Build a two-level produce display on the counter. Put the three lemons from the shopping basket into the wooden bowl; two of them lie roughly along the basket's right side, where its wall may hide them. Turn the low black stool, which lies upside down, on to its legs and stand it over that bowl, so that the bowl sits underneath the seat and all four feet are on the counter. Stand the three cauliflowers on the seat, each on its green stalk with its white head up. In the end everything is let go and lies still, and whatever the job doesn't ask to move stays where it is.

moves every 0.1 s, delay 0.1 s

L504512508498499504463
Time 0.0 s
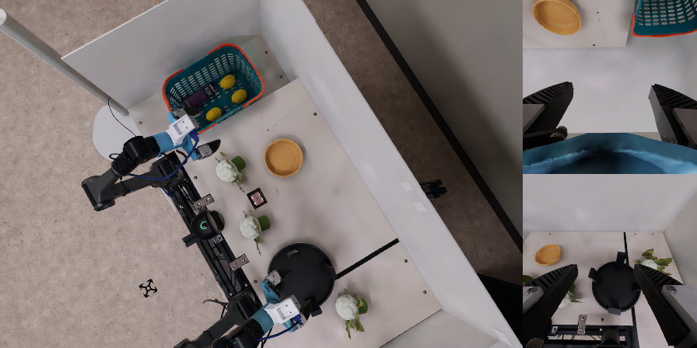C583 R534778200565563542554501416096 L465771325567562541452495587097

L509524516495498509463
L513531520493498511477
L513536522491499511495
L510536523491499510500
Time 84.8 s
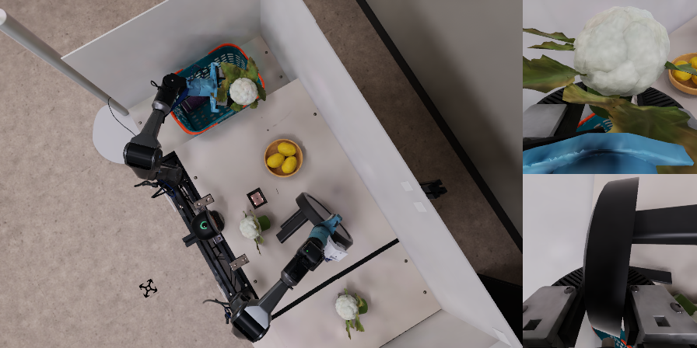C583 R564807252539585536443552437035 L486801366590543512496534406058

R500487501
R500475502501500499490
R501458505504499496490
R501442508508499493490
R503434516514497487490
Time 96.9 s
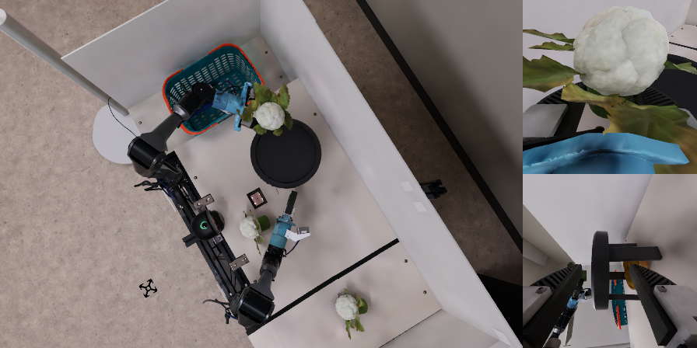C583 R537820272534508594504599490080 L513796339591535480473514405058

R524491484501505494500 L522502483495503498490
R524492484500505494500 L518505487496502499490
R528493482500505493500 L516509488497502499490
R534493478499507493500 L518514486496503499490
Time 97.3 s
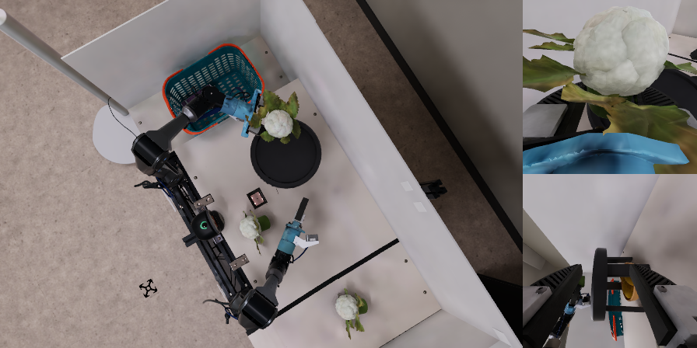C583 R546820266540508591507599488080 L519797333591532474469510405058

R525492484500505494500 L513512489497503500490
R525493483500505494500 L508509495
R528494481499505494500 L504505499
R534494477498506493500 L503503500
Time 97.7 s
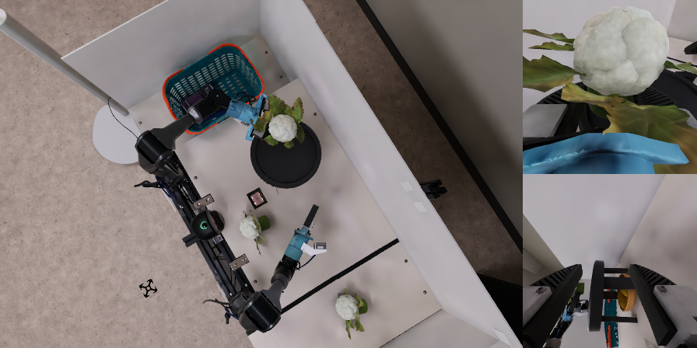C583 R556820260547509588510598485080 L522799330590532471467507406058

R525494484499505494500 L503503500
R524496482498505494500 L503502499
R526497478497505494500 L502502500
R532497473496507493500
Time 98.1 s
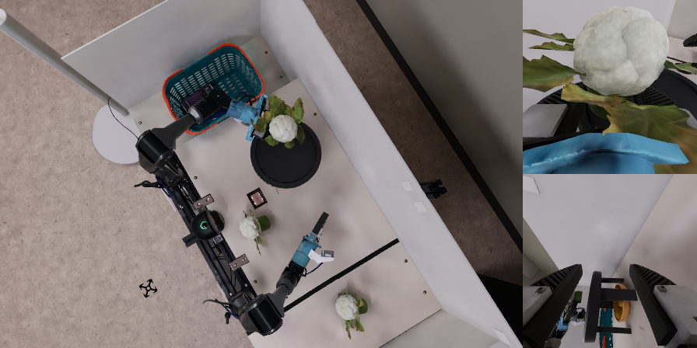C583 R565820253553509584514597481080 L523800330590532471467507406058

R524497481497505495500
R523499479496505495500
R524500475494506495500
R529500469493507494500
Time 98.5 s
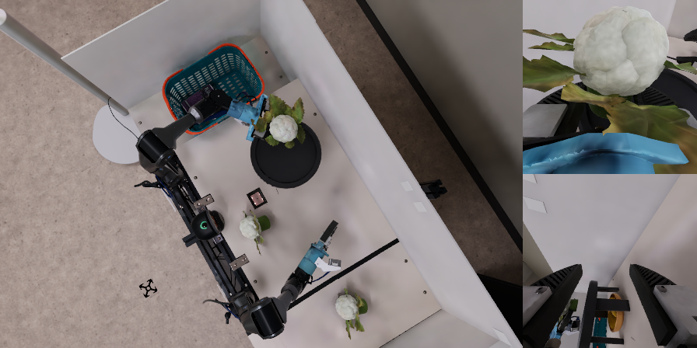C583 R573820245559510580516596476080 L523800330590532471467507406058

R521499477495505495500
R520497476494505494500
R521497472493506494500
R525497466491507493500
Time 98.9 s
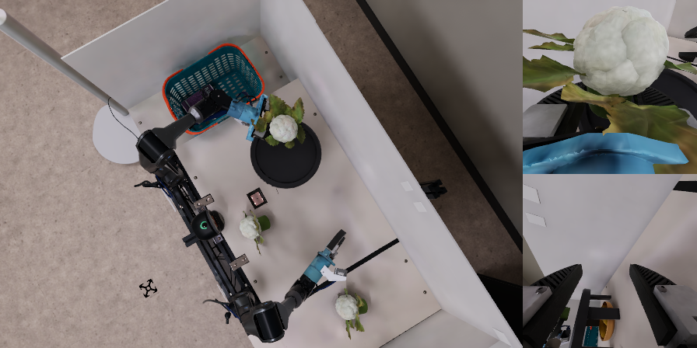C583 R580822236564513575518593469080 L523800330590532471467507406058

R519495475493506494500
R516492474491506493500
R516489469488507492500
R516488468488507492500
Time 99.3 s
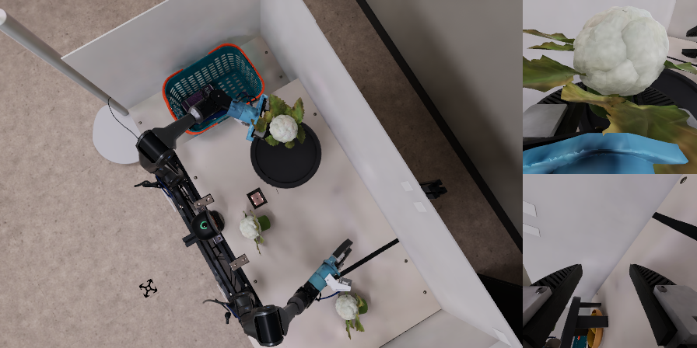C583 R586823226570517569519589458080 L523800330590532471467507406058

R512485472484506491500
R506482475481506490500
R497476482478506489500
R490473489478505489500
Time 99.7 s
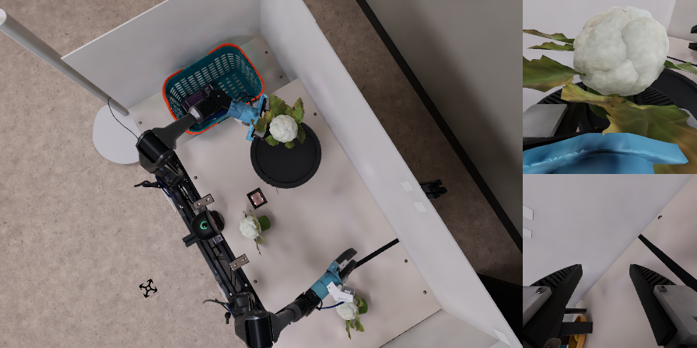C583 R588820218576524560523577440080 L523800330590532471467507406058

R480470496479504490500
R472470502479503492500
R477477502485503494500
R475478500487502496500
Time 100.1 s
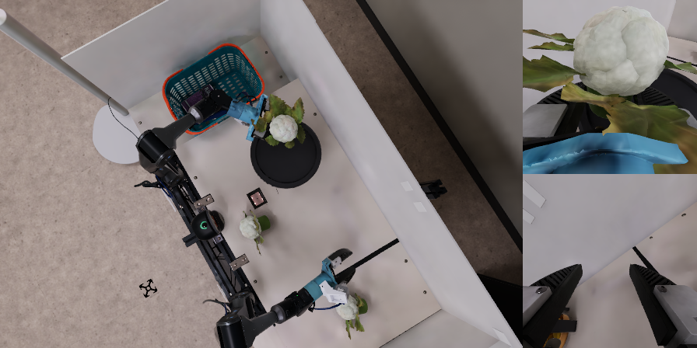C583 R581811218581529552529558423080 L523800330590532471467507406058

R471477499487501496500
R470477499488500497500
R469475497488499497500
R468471494488499498500
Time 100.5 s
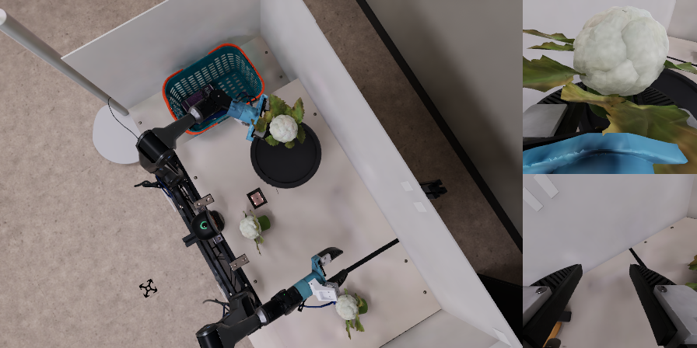C583 R572805217582534547529545416080 L523800330590532471467507406058

R473473494489499498500
R474471490488497498500
R473469488487496499500
R474471490488495499500
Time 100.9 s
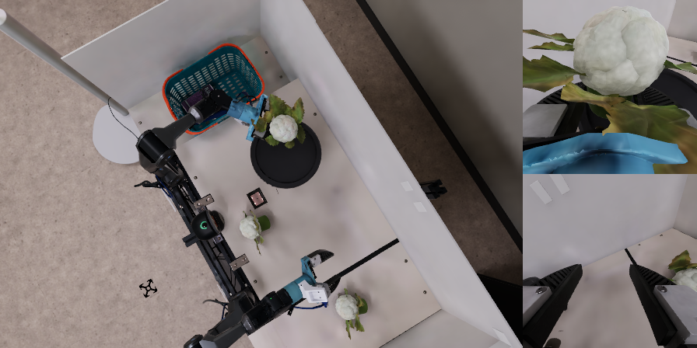C583 R564797213582539542531532410080 L523800330590532471467507406058

R472470490488493500500
R472468489487493500500
R470467490487491499500
R469467489488491499500
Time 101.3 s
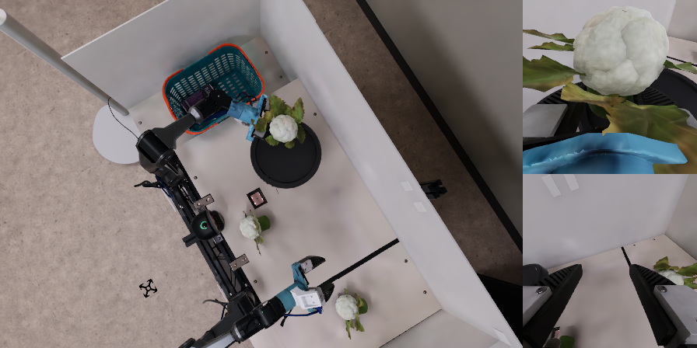C583 R556788209579546541537518409080 L523800330590532471467507406058

R468469490488490499500
R470472491490491499500
R477478493492493499500
R480482494494494499500
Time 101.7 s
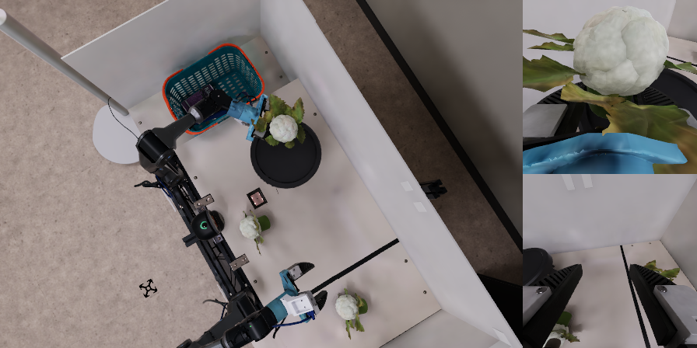C583 R547779205575551542545506411080 L523800330590532471467507406058

R481485496496494500500
R482486497497494499500
R484487498498495499500
R487488499498496499500
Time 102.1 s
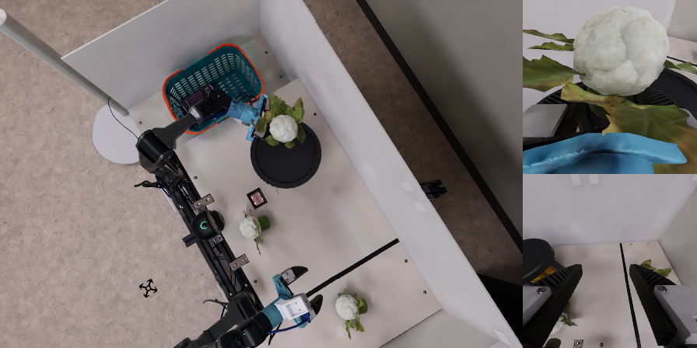C583 R543777204572554543550501413080 L523800330590532471467507406058

R488488498498496499500
R489488498499496498500
R489489498499496498500
R489489499499496499500
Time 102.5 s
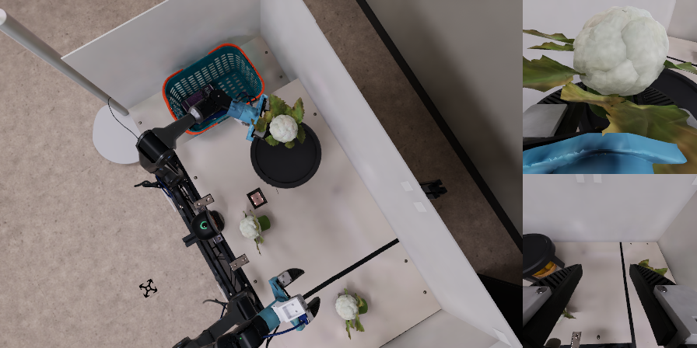C583 R541775202571556542552498415080 L523800330590532471467507406058

R491490501500497499500
R493492501
R495493502
R495494502
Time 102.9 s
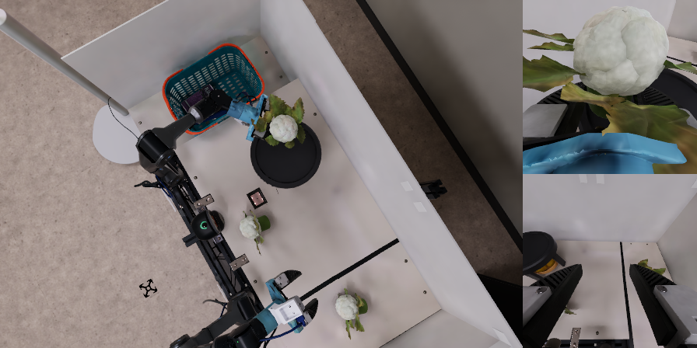C583 R539773201571556543553497415080 L523800330590532471467507406058

R496494502
R496494502
R497494501
R498496500
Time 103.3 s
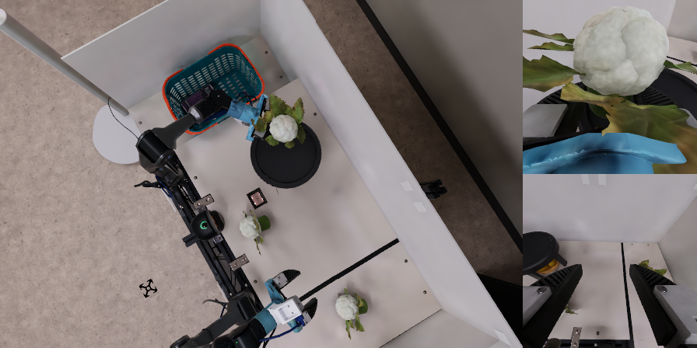C583 R538772202571555544554497416080 L523800330590532471467507406058

R499498499
hold
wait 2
L502510498
L503518497
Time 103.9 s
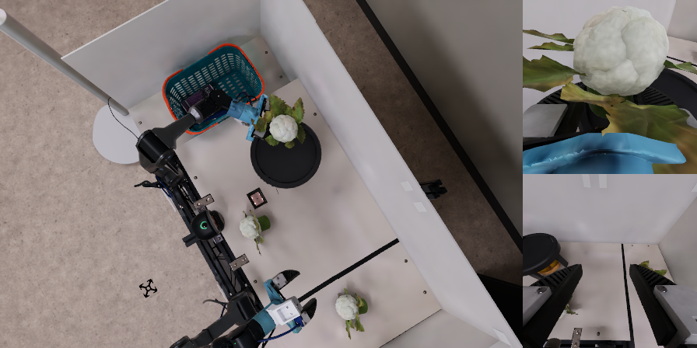C583 R538772202571554545554498416080 L523800330590532471467508406058

L503521497499500500490
L501522498
L500519499
L500516499
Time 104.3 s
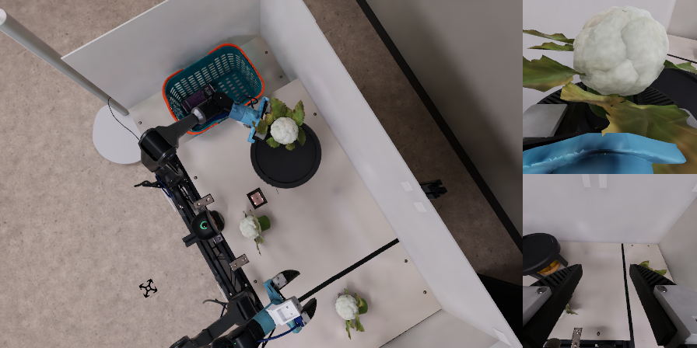C583 R538772202571554545554498416080 L524806329590531471467507406058

L499514499
L499510499
L499510499
L499511499
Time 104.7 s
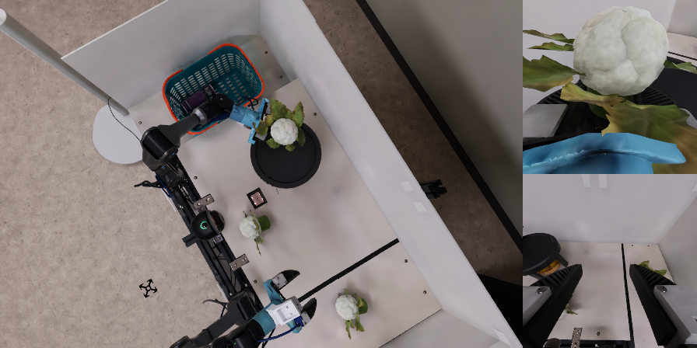C583 R538772202571554545554498416080 L524809329590531471467508406058

L499512499
L498512499
L498508499
L498505499
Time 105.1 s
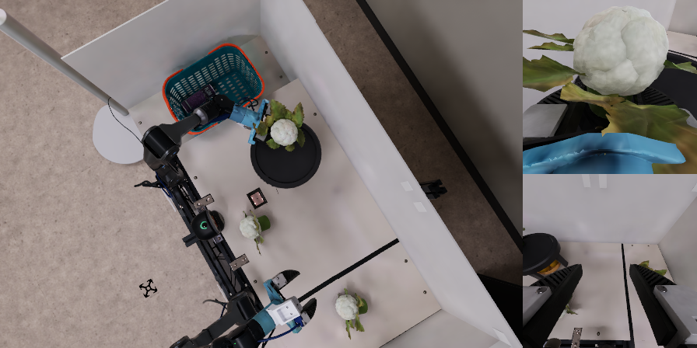C583 R538772202571554545554498416080 L524811329591531471467508406058

L498505499499500501521
L498505499499500501521
L498505499499500502517
L498504499
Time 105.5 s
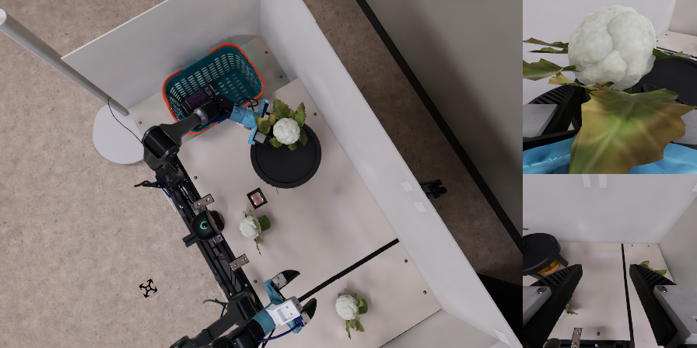C583 R538772202571554545554498416080 L524812329591531471467508406077

L499503499
L499503499
L499503500
L499502500
hold
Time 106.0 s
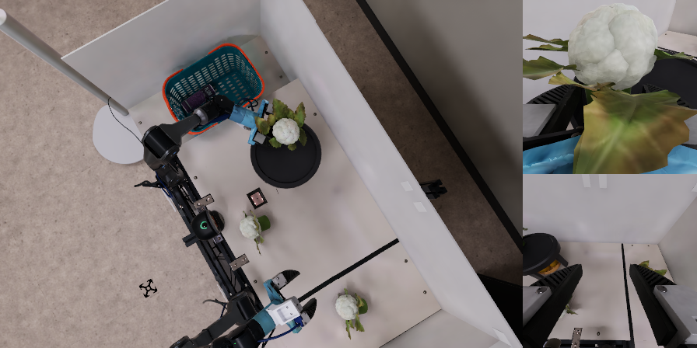C583 R538772202571554545554498416080 L524812329590531471467507406077

hold
hold
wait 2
R513509500497503503500 L494496503
R525518499494506507500 L487493506
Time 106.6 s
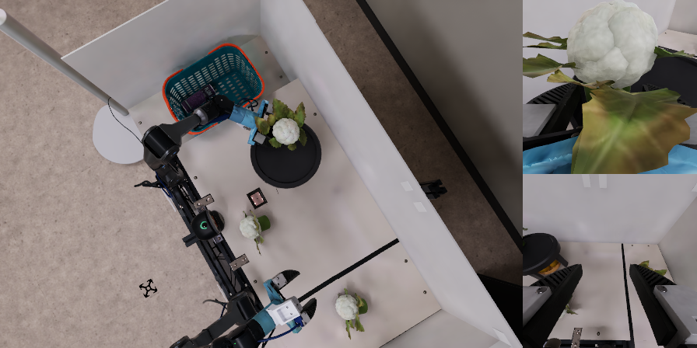C583 R538772202571555544554497416080 L523813329590532470467506406077

R528519500493507508500 L486492505
R532523499492507508500 L483489504
R535524497491508509500 L482488503
R537526496491508509500 L481487503500501498500
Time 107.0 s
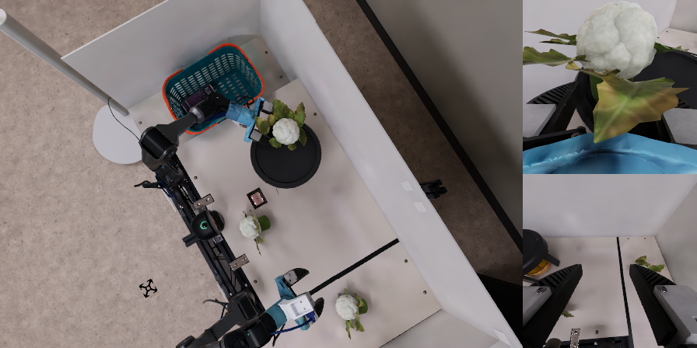C583 R547779201568565534547496412080 L519811332590533471467506406077

R539527493491508509500 L480486504501500498500
R539527491492508509500 L479486504501499499500
R539526490492508509500 L478485504
R528517493494506506500 L484489501501500499500
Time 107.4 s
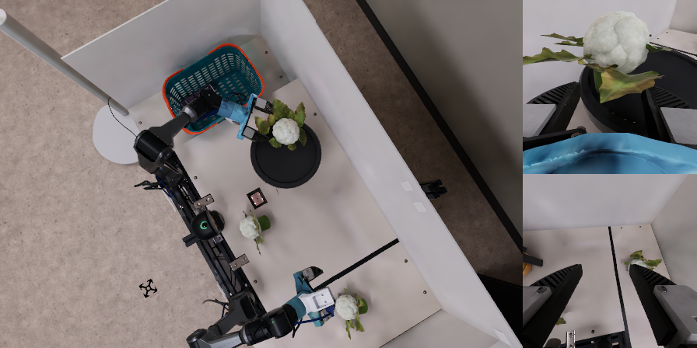C583 R559788199562576521539493408080 L512807334591533473469508405077

R528519491494505505500 L481485504503498499500
R530520488494506506500 L477480509505496499500
R535525486494507508500 L473475511506495498500
R527519490495504505500 L480481507504496498500
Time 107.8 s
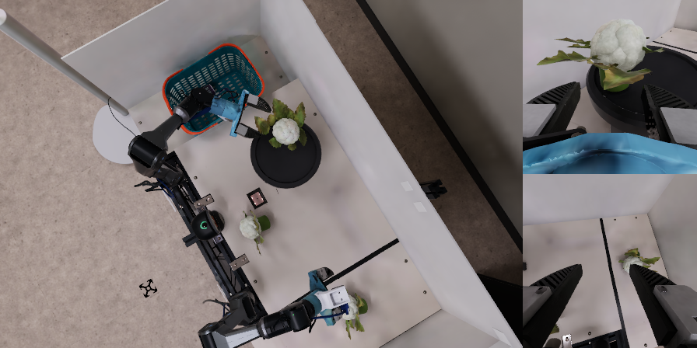C583 R567794196557581512533491406080 L505802338592533479474512404077

R526520489495504505500 L482479508506496497500
R529522487494504506500 L482475510507494497500
R534526484494505507500 L480470513510493496500
R525520488495503505500 L486477509507495497500
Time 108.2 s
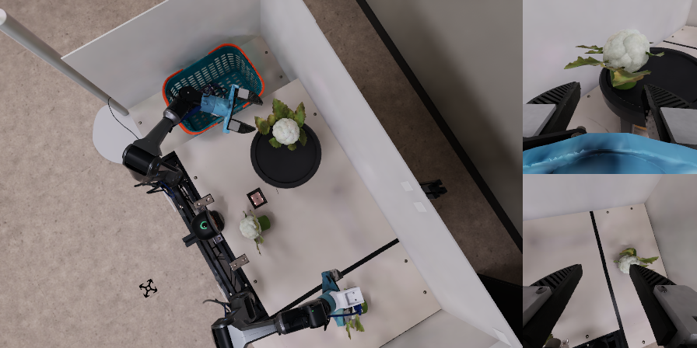C583 R576801192551586505528489405080 L499796342594532488481520404077

R524521487495503505500 L487475509508495496500
R527522485495503505500 L486472511509494496500
R532527482494504507500 L483467513512492495500
R524521486495503505500 L488474510509494496500
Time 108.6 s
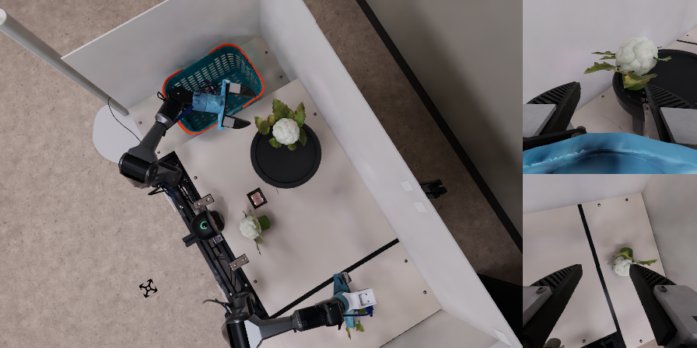C583 R584808188545589499524487404080 L495789345595530498489528405077

R522522485495503505500 L488474510509494497500
R523525483495503506500 L487471513510492496500
R528529480495504508500 L484466515512491496500
R519523485496503506500 L488474511509493497500
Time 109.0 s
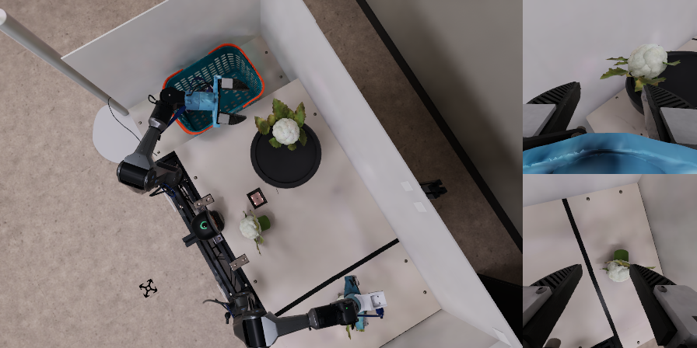C583 R592815184539592494520485403080 L491782349596527508497537407077

R516525484496502507500 L489475510508493497500
R516528483495503507500 L489476510508493497500
R518530481495503508500 L488474511509493496500
R514527484496503507500 L490477509508494497500
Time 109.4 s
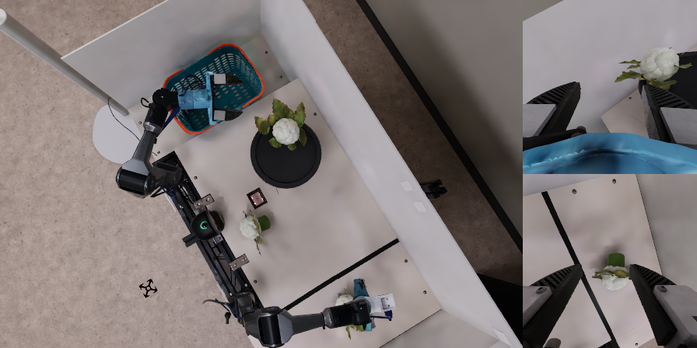C583 R598822179533594489518483403080 L487776351596524515503544410077

R509524486496502506500 L494483506506496497500
R506521489497501506500 L497487503505498498500
R504519490497501505500 L498490502504499498500
R503517491498501505500 L499490501503499498500
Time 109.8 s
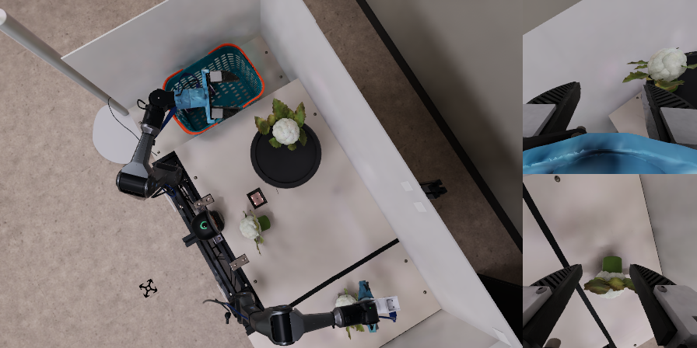C583 R601829176528595487516482403080 L486774352596523518506546411077

R501515492498501504500 L499490501503499498500
R501513493498501504500 L499490501503499498500
R501512493498500504500 L499492501503499498500
R501512493498500504500 L500495501
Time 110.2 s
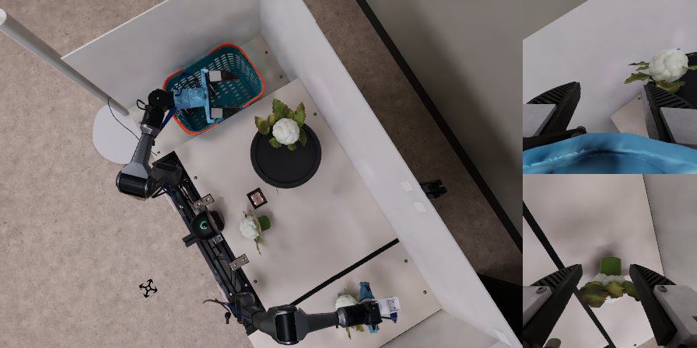C583 R602832175525596486515482403080 L486772352596522519507548412077

R501512493497500504500 L500497501
R500510495498500503500
R499508496498500503500
R499506497
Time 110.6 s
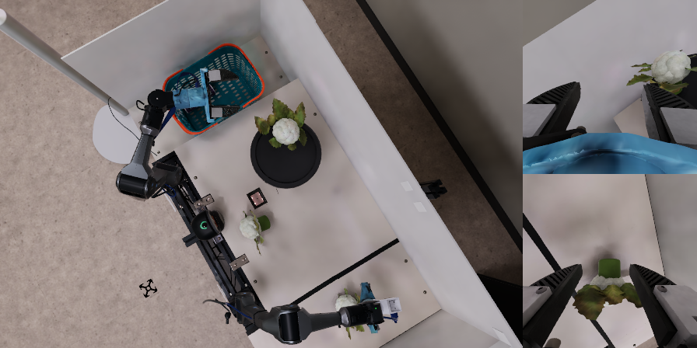C583 R602834174523596485515481403080 L486772353596521520508549413077

R499505497
R498505497
R498505497
R498504497
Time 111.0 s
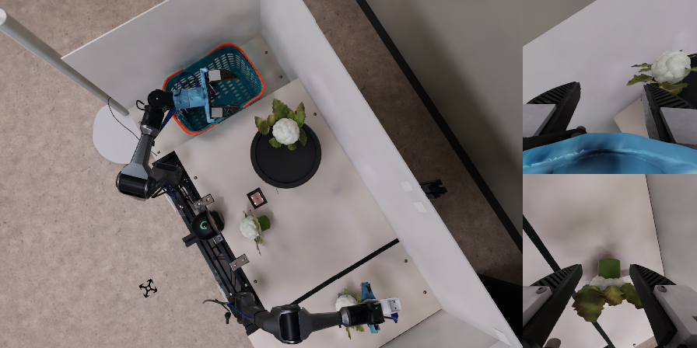C583 R602834173522596484515481403080 L486772353596521520508549413077

R499503498
hold
hold
hold
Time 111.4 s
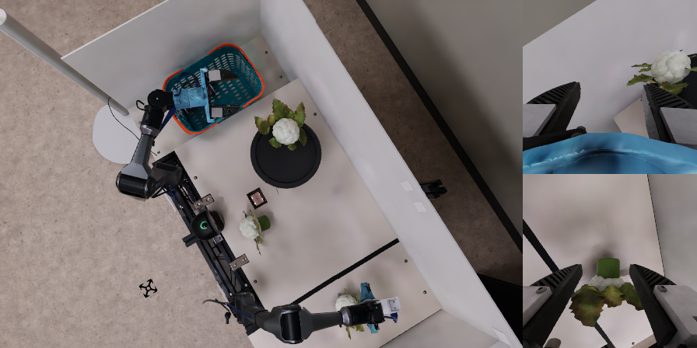C583 R602835173521596484516480403080 L486772353596521520508549413077

hold
R500514496500502503500
R499525492499503506500
R499527492499504506500
R497525493499503506500
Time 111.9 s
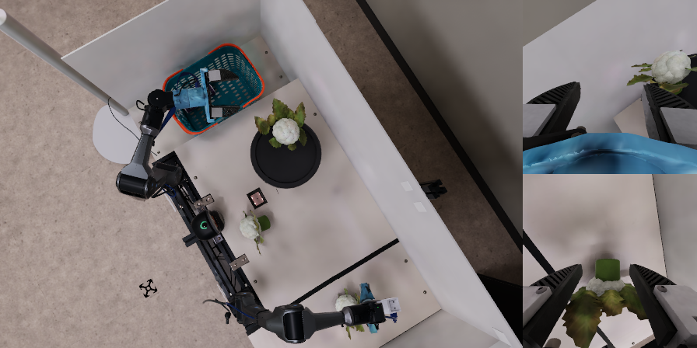C583 R602841171516597482515480403080 L486771353596521520508549413077

R497521495500503505500
R497518496500502504500
R497515496500502504500
R498511498500501503500
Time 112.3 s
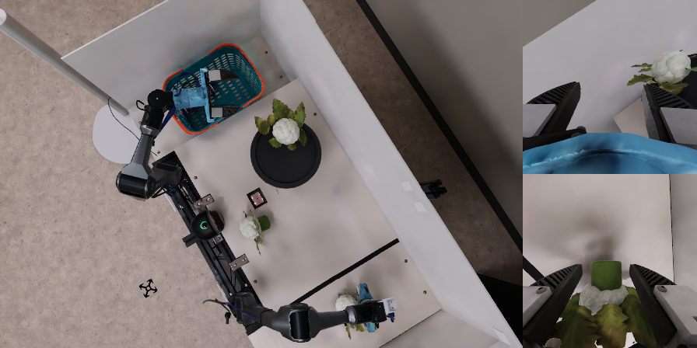C583 R601847169510598481515480403080 L486771353596521520508549413077

R498509498
R498508499500501502500
R498508499
R497510499500501502500
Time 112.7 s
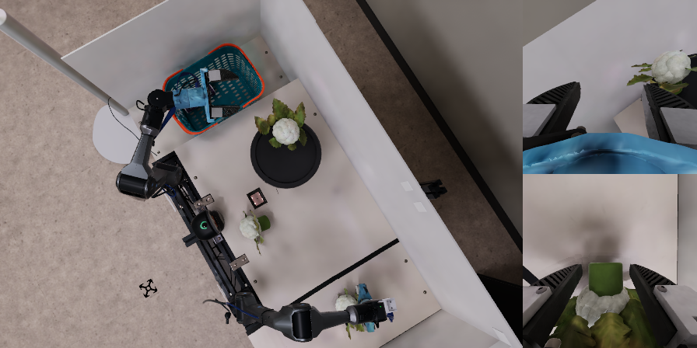C583 R600850169508598481515480403080 L486771353596521520508549413077

R497510498500501502500
R497508498
R498506499500501501460
R498504500500501501460
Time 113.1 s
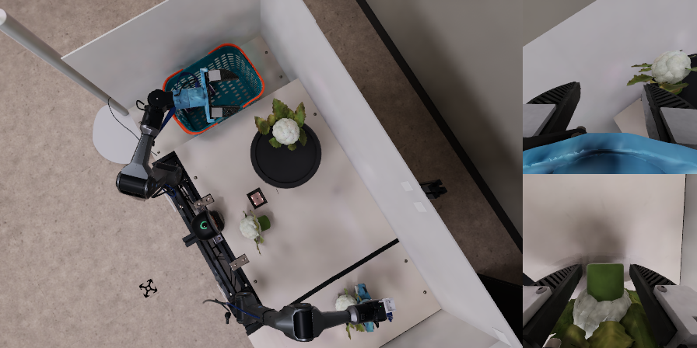C583 R600852168506598481514480403067 L486771353596521520508549413077

R499503500500501500460
R499502501500501500460
R499502501500501500460
R499502501500501500460
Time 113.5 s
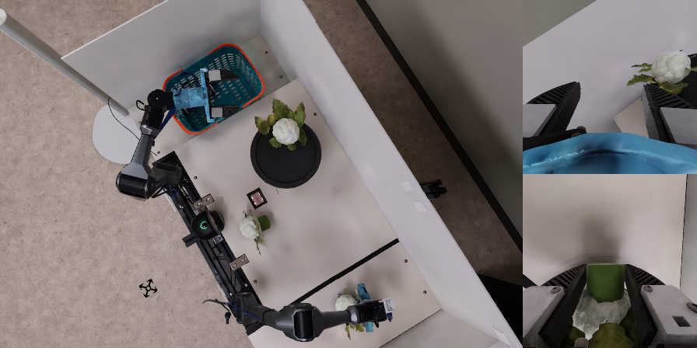C583 R600852168506598481514480403057 L486771353596521520508549413077

R499502501
R499502501
R499502501
R499502501
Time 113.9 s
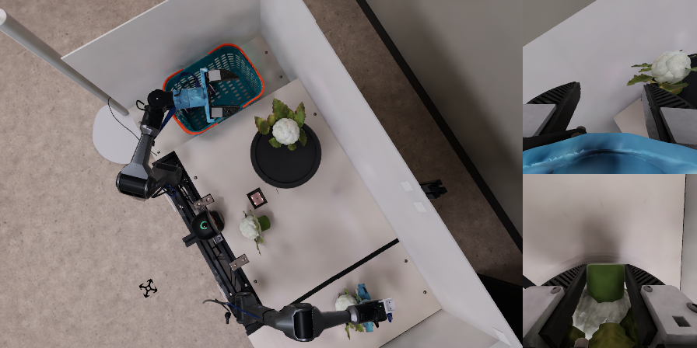C583 R600852168506598481513480403057 L486771353596521520508549413077

R499502501
hold
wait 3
R499487502501499498490
R499473503501499495490
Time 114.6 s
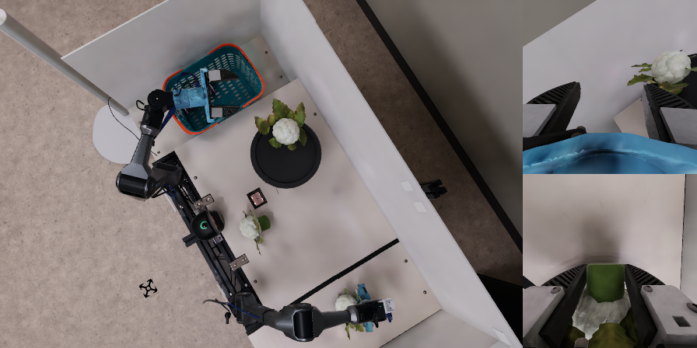C583 R600852168506598481513480403057 L486771353596521520508549413077

R493461519506502492490
R490451535511506489490
R489454544513509490490
R488463547514509492490
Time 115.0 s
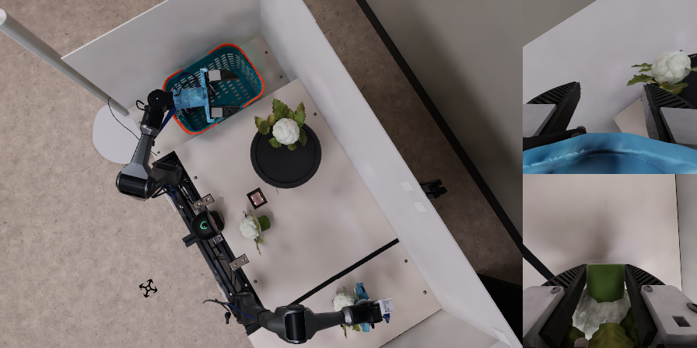C583 R596842175512598487507487401057 L486771353596521520508549413077

R486471545514509494490
R489478532510507496490
R489478531510507497490
R488476535512508497490
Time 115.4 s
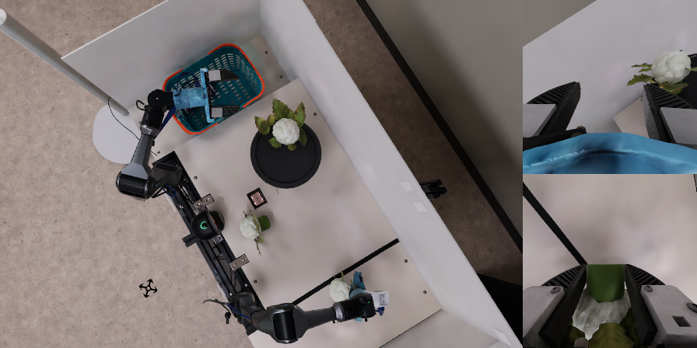C583 R591838187514599497497497400057 L486771353596521520508549413077

R485475540514509497490
R488477532511507497490
R488478533511507498490
R486477535512507499490
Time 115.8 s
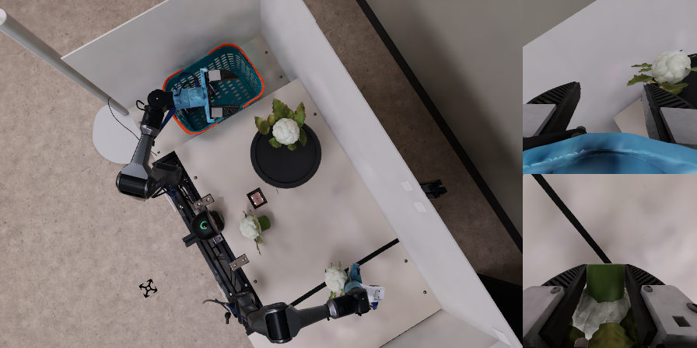C583 R586834197514599506488508401057 L486771353596521520508549413077

R484475539514508499490
R487477532511506499490
R486477532511506499490
R484476535512507500490
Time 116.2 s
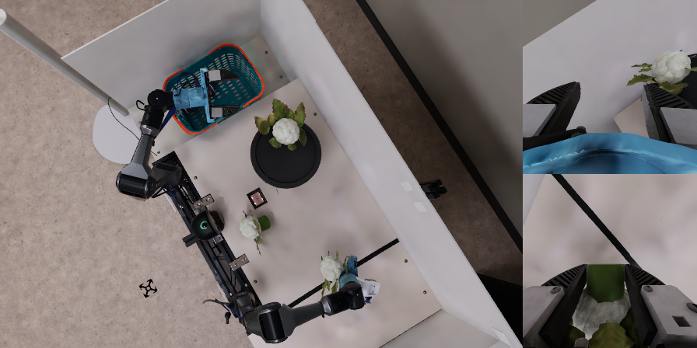C583 R581830207514598516479518404057 L486771353596521520508549413077

R482474539514509501490
R487476531512506500490
R486476531512506501490
R484475534512506502490
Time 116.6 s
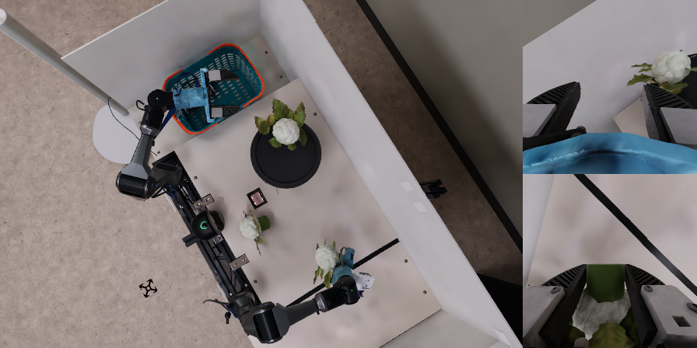C583 R576826217512596525470528409057 L486771353596521520508549413077

R481472538514508503490
R485476530511506502490
R484475530511505502490
R482473532512506503490
